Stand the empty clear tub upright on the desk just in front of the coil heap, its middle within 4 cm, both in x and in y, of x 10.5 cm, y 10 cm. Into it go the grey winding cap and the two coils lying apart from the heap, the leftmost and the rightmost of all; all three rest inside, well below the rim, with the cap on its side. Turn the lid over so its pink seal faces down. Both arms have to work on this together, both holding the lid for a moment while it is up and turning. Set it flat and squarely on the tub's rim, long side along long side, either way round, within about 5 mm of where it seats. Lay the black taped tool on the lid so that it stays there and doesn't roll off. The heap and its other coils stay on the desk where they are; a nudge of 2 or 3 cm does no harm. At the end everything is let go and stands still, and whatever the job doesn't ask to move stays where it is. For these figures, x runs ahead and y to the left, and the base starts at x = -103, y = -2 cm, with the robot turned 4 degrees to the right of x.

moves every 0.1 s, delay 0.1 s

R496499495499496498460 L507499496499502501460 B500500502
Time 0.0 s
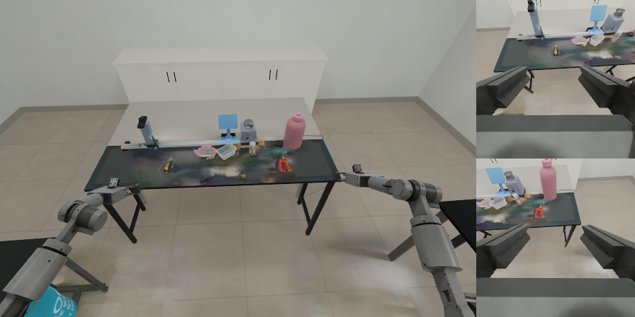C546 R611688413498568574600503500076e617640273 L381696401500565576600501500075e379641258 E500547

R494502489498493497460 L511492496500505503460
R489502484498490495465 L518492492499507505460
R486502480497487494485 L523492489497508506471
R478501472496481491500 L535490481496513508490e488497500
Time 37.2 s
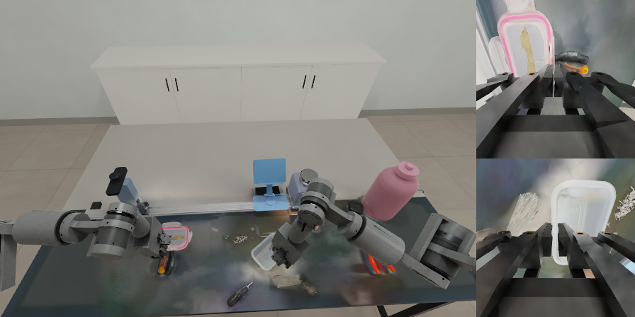C546 R536707330492599508435489575008e611638300 L437699336498599517506517402002e365622313 E500547

R501485500
R500478500
R500481500
R500487501
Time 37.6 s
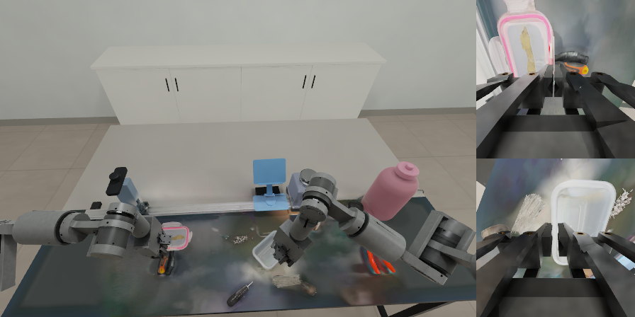C546 R536700330493599508435489575008e610637302 L437699336498599517506517402002e365622313 E500547

R500494501
hold
hold
hold
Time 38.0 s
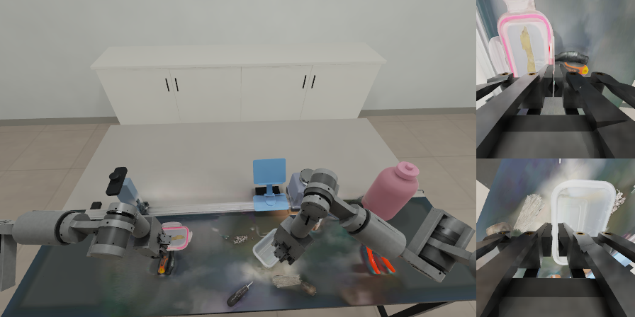C546 R536698330493599508435489575008e609637303 L437699336498599517506517402002e365622313 E500547

R495501499500503500493 L500501499
R489501498500505500493 L501501498
R477500496500510500493 L500500498
R469500495500515500493
R459500492500518500493
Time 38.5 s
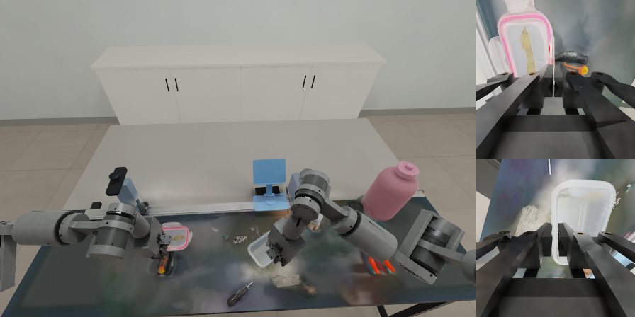C546 R530698328494599509445489583008e602637301 L437699335499599517506517402002e365622312 E500547

R453500491500521500493 Le503507493
R451500491500522501493 Le503508492
R451500491500522501493
R460503492500517500493
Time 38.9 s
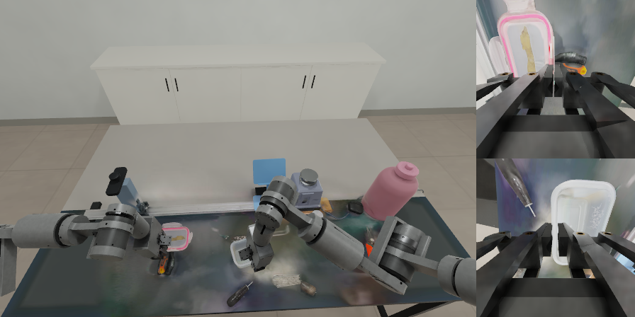C546 R511698325497599510475489596008e583635297 L437699335499599517506517402002e365624311 E500547

R467505493500514500493e470488499
R481514496500508500493e487493504
R492521499
R498519500 Le503507493
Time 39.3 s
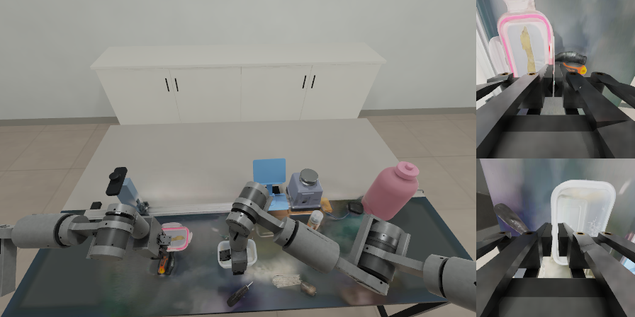C546 R500702324498599511492489599008e572632295 L437699335499599517506517402002e365624310 E500547

R500513500 Le503507492
R500507500500501500519
R500502499500501500519e502499506
R500500500500500500517e502499507
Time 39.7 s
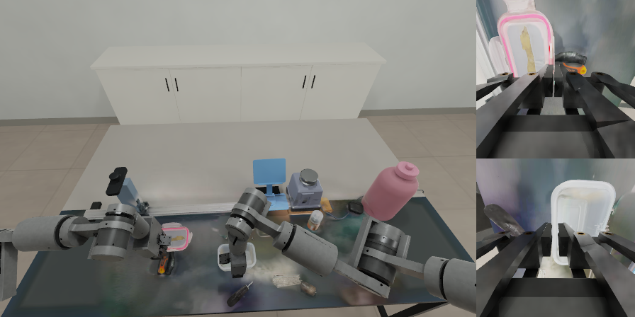C546 R499707323498599511492489599021e572632294 L437699335499599517506517402002e365625309 E500547

R500500501500499500505
hold
hold
hold
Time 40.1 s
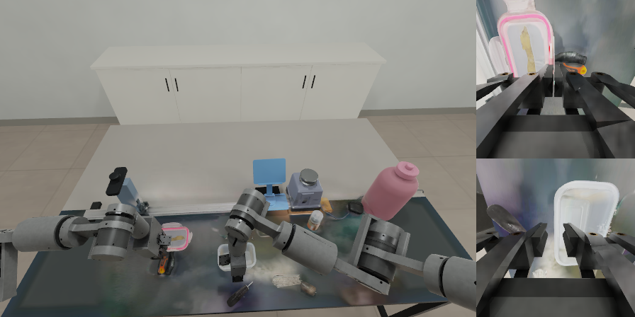C546 R499707323498599510492489599025e573632296 L437699335499599517506517402002e366625309 E500547

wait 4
R500493500
R500486500
R502480505500501500493
R505476509499502500493
R513485523498505500495e509491526
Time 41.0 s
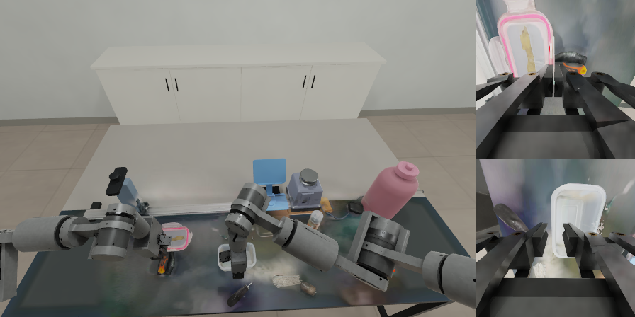C546 R500701324499599510492490599021e573631298 L437699335499599517506517402002e366625309 E500547

R520496535497507500500e515491531
R527501547496509500500
R529502550495510500500
R526505545496509500500
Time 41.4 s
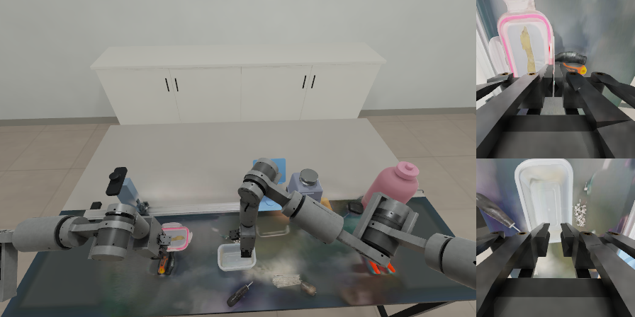C546 R511699342500600504505496600017e578627309 L437699335499599517506517402002e366625309 E500547

R521507537497508500500
R513520522498505500500
R506531510
R503527504
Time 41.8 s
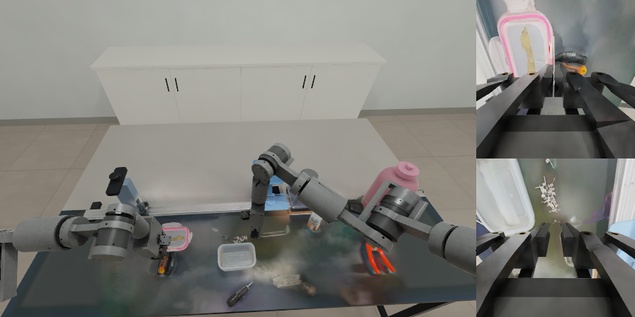C546 R516704353499600502513498599017e581624315 L437699335499599517506517402002e366625309 E500547

R500520501
R499510499
R500503499
hold
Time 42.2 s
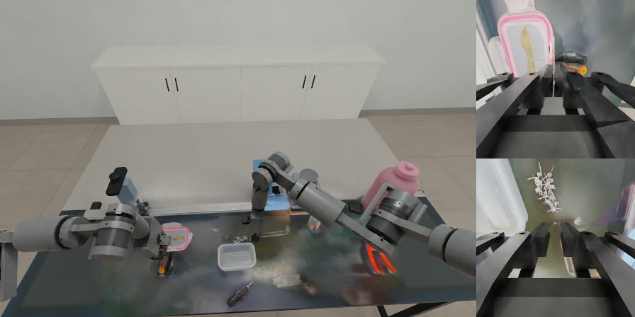C546 R517711353499600501513499599017e581625313 L437699335499599517506517402002e366625309 E500547

hold
R500504500
R500508500
R500508500
R500507500
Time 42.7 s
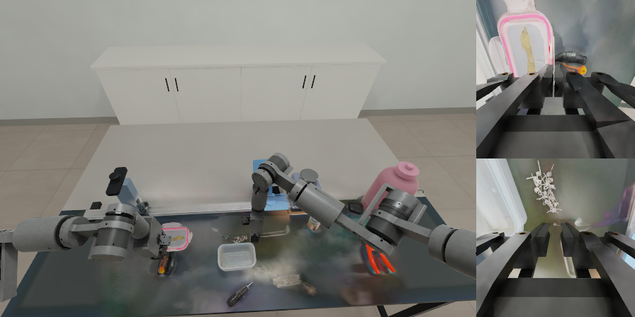C546 R516712353499600501513499599017e581625313 L437699335499599517506517402002e366625309 E500547

R500505500
R500504500
R500502500500500500495
R500501500500500500495
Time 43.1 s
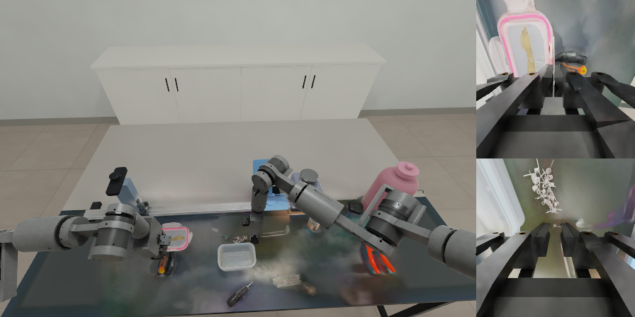C546 R516714353499600501513499599017e581626313 L437699335499599517506517402002e366625309 E500547

R500501500500500500495
R500500500500500500495
R500500500500500500495
R500501500500500500495
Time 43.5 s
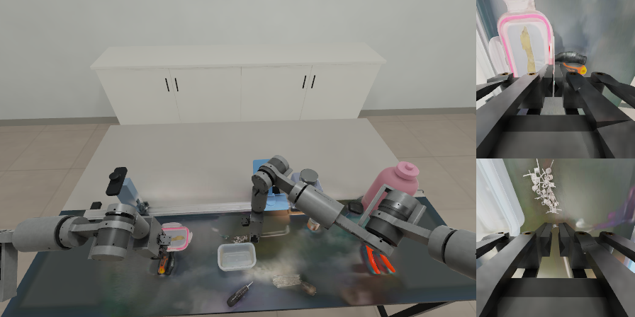C546 R516714353499600501513499599007e581626313 L437699335499599517506517402002e366625309 E500547

hold
hold
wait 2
R500493500
R500485500
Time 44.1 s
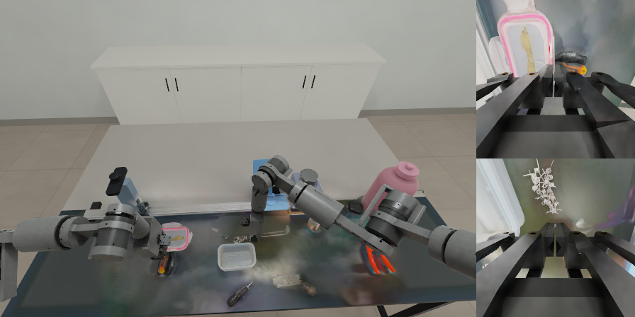C546 R516714353499600501513499599002e581625313 L437699335499599517506517402002e366625309 E500547

R500473500
R500463500
R500469501
R500479501
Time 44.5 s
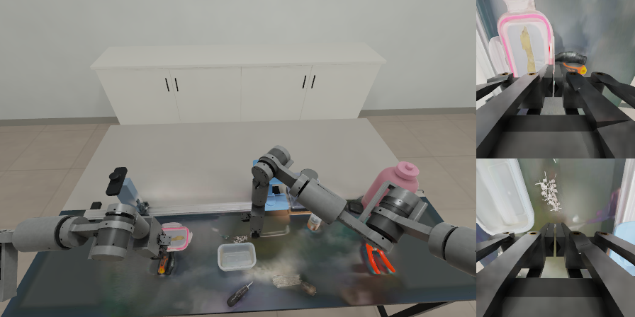C546 R516703353500600501512499599002e581624314 L437699335499599517506517402002e366625309 E500547

R500491500
R500498500
hold
hold
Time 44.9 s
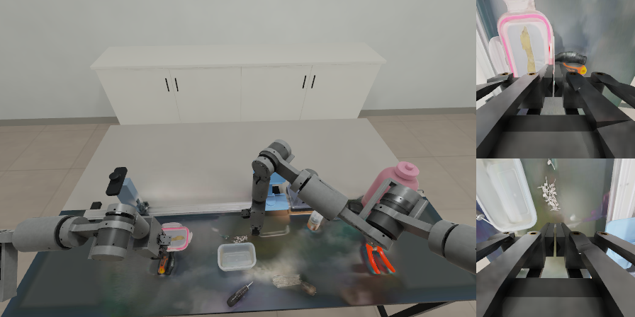C546 R517699353500600501512499599002e581623315 L437699335499599517506517402002e366625309 E500547

R495500496
R490500492
R480500483
R471499475
R463499467
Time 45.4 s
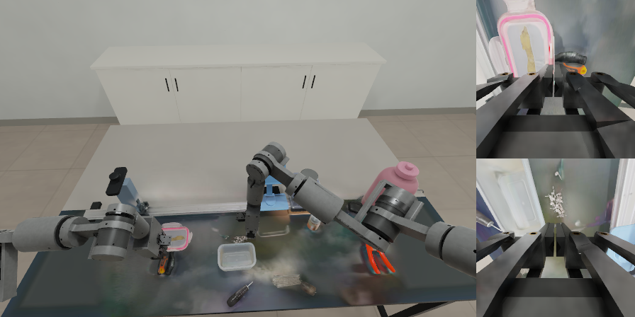C546 R511699348499600501513499599002e577623313 L437699335499599517506517402002e366625309 E500547

R459499464
R465504469
R473510477
R485522487
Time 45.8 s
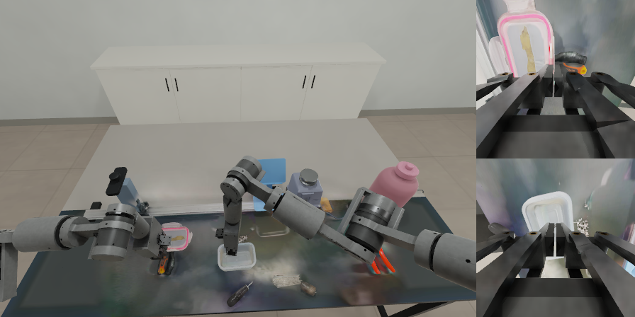C546 R496700334499600501513500599002e566622307 L437699335499599517506517402002e366625309 E500547

R494531495
R498526498
R500519499
R500509500e502499504
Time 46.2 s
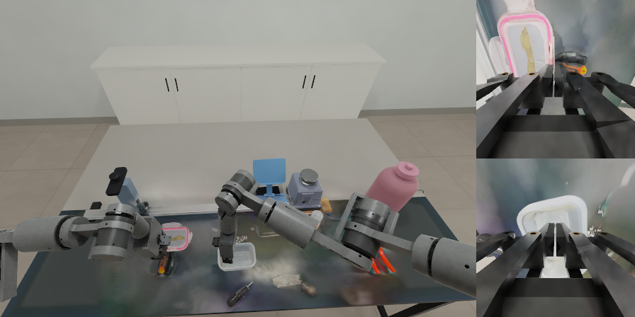C546 R493710333499600501513499599002e564622304 L437699335499599517506517402002e366625309 E500547

R500502500e502499505
hold
hold
hold
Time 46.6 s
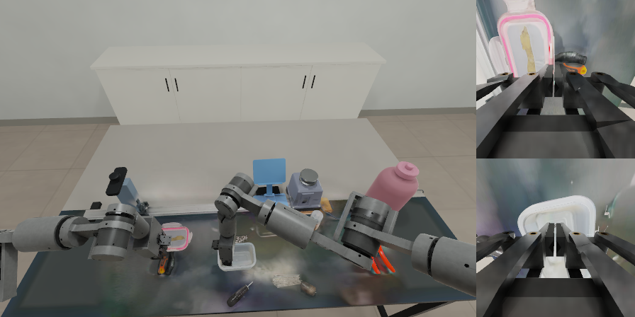C546 R493711332499600501512500599002e564622304 L437699335499599517506517402002e366625309 E500547

hold
R500501500500500500518
R500501500500500500518
R500500500500500500514
hold
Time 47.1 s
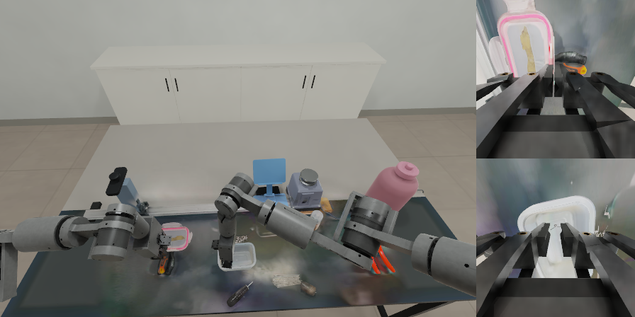C546 R493711332499600501512499599017e564622304 L437699335499599517506517402002e366625309 E500547

hold
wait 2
R500495500
R500488500
R500477500
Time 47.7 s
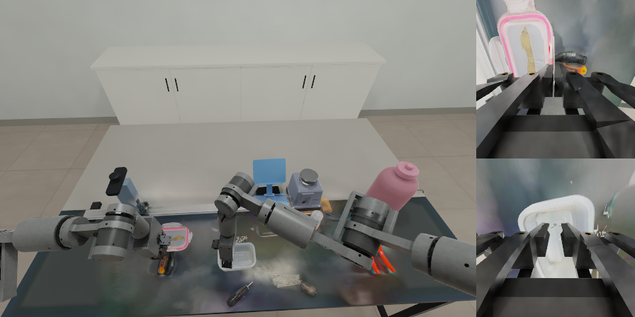C546 R493709332500600501512499599018e564622305 L437699335499599517506517402002e366625309 E500547

R500468501
R498473510
R495482518
R492492531
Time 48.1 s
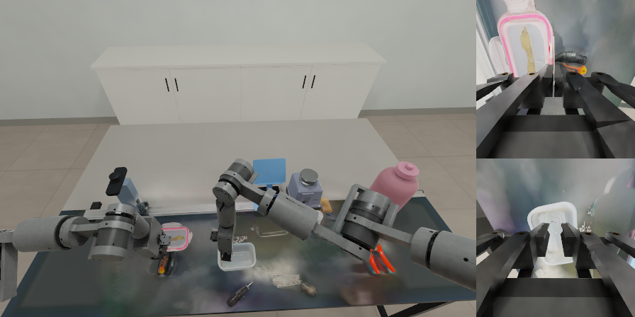C546 R493699336500600501512499599018e562617309 L437699335499599517506517402002e366625309 E500547

R489499541
R489506539
R490510533
R494520519
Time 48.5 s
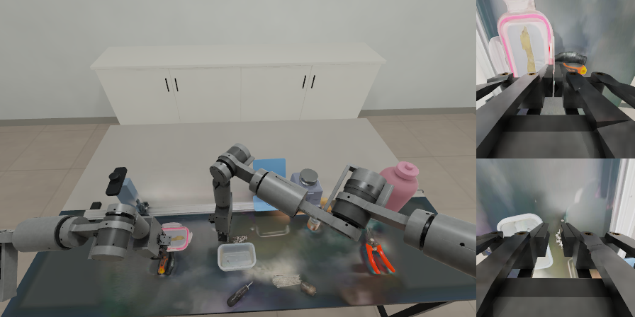C546 R489701352500600501512499599018e556608314 L437699335499599517506517402002e366625309 E500547

R497529508
R499525501
R498516500
R499508500
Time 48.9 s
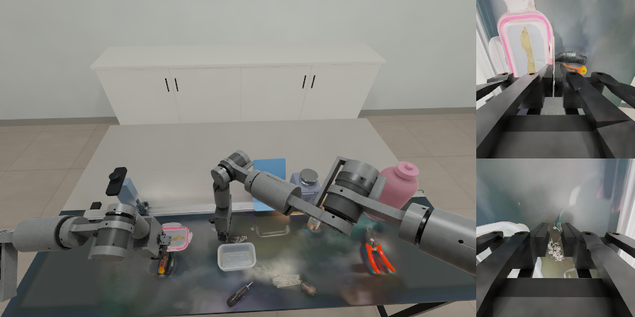C546 R489710354500600501513499599018e551603314 L437699335498599517506517402002e366626309 E500547

R500504500 L501502500
hold
L500498500
L500498500
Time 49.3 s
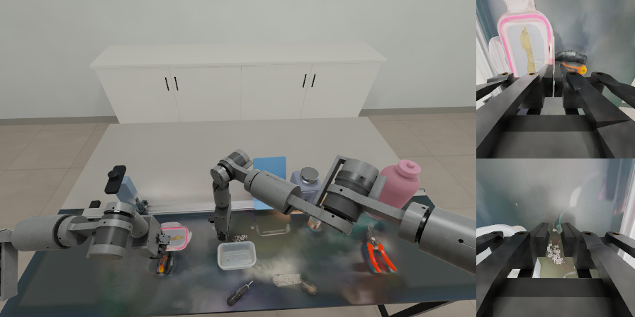C544 R494701352500600501511499599018e556594312 L442689332498599517507517402002e371617305 E500547

hold
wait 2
R498504500
R497507500
R498509500
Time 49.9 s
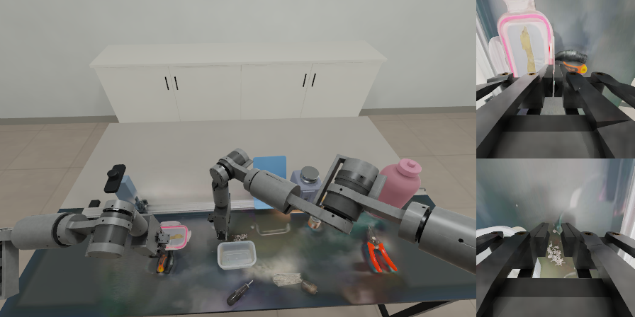C545 R490704349500600501512499599018e553598309 L439691330498599517506517402002e369620305 E500547

R499508500
R499507500
R500504500 L500497500
R500502500499500500495 L500496500
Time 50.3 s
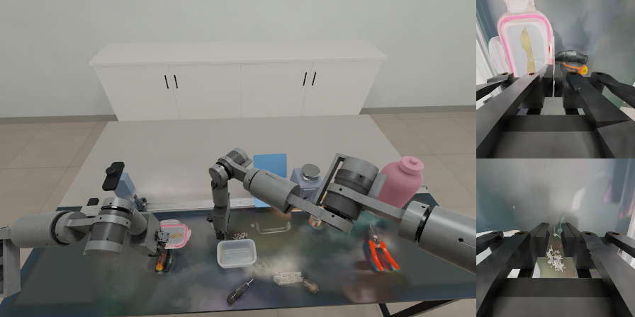C546 R486703349499600501513499599018e549598309 L435689331498599517505517402002e365620306 E500547

R500501500499500500495 L500497500
R499501500500500499495
R499501501500500499495
R500502501500500500495e501498499 Le499497498
